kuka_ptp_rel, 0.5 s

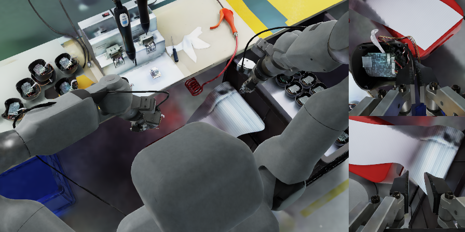R joints -72 -59 -9 117 107 -8 -28, 340 -435 99, 26 11 -96, 42 -91 1, 22. L joints -45 -69 78 -104 -35 31 53, 394 -81 84, 5 -26 -96, -76 62 -20, 4. Camera -74 93 1089, 40 -24 -88, -51 -86 0

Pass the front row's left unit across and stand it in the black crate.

R: PTP_REL {A1 -1.47, A2 -1.80, A3 11.48, A4 0.75, A5 -0.68, A6 -4.04, A7 -0.71}
R: GRIP(21.3)
L: PTP_REL {A1 -0.50, A2 -9.31, A3 -1.04, A4 -0.41, A5 -7.26, A6 7.48, A7 -6.75}
L: GRIP(0.0)
